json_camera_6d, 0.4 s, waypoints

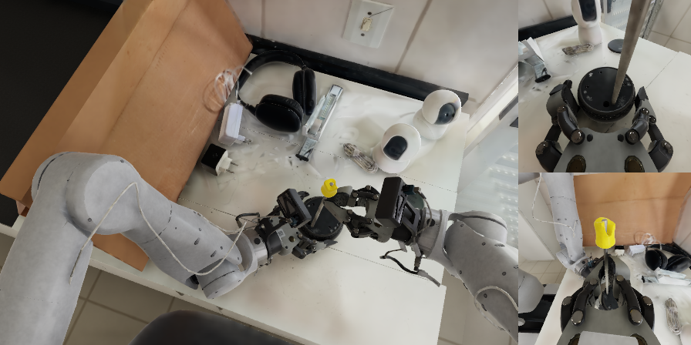R 117 48 741, -94 -29 20, 35 -86 38, 5. L 127 97 913, 85 -32 41, 47 81 -35, 103. Camera 904, 0 -40 -92
{"right": {"position": [0.117, 0.048, 0.741], "rotation": [-0.063, -0.426, -0.903, 0.346, -0.858, 0.380], "gripper": 0.005}, "left": {"position": [0.127, 0.097, 0.913], "rotation": [0.216, -0.494, -0.842, 0.472, 0.808, -0.353], "gripper": 0.103}}

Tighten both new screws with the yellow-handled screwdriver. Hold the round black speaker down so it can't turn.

{"right": {"position": [0.114, 0.049, 0.743], "rotation": [-0.077, -0.437, -0.896, 0.503, -0.793, 0.344], "gripper": 0.000}, "left": {"position": [0.127, 0.097, 0.912], "rotation": [0.216, -0.494, -0.842, 0.471, 0.808, -0.353], "gripper": 0.061}}
